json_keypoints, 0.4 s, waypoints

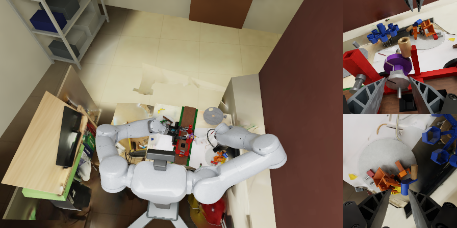R 288 -356 117, -5 -19 -98, 63 -77 12, 25. L 383 -117 79, 6 -88 -48, -96 8 -28, 37. Camera -155 -47 1355, 48 3 -88, 10 -99 2
{"right": {"points": [293.0, -333.4, 234.4, 273.3, -339.1, 114.0, 301.7, -373.8, 119.5]}, "left": {"points": [375.5, -11.3, 136.5, 356.2, -114.2, 71.4, 410.4, -118.9, 87.3]}}

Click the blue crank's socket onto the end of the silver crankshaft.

{"right": {"points": [284.0, -353.4, 219.6, 258.3, -366.6, 100.9, 287.8, -400.8, 107.1]}, "left": {"points": [375.3, -11.2, 136.5, 373.5, -115.6, 76.6, 392.7, -117.3, 82.2]}}
